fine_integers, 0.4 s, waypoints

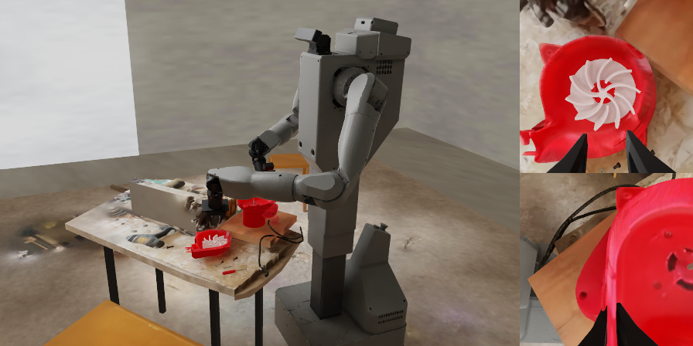R 284 -79 162, 0 66 -75, 100 1 1, 7. L 556 59 130, -7 -30 -95, -97 23 0, 30. Camera 967 1697 949, -32 -88 -34, -94 34 0
28353,-7879,16159,-17863,-18133,-6892,722,55551,5918,12978,17922,-22566,2918,3001

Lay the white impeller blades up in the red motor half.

28349,-7886,16150,-17868,-18131,-6907,0,58252,6221,8518,11888,-25817,2098,9000
